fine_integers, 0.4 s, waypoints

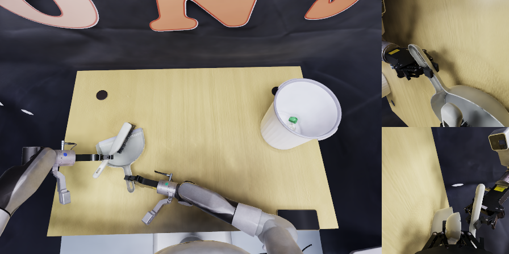R 306 259 63, 25 96 -11, 18 6 98, 12. L 389 333 108, 16 -67 -72, 17 74 -65, 19. Camera 187 4 982, 35 -1 -94, -3 -100 0
30582,25872,6318,4745,22419,20503,1241,38894,33317,10811,1467,27316,-10532,1889

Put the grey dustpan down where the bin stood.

30543,25892,6317,4742,22423,20501,0,38542,33258,9117,1166,27354,-10506,44
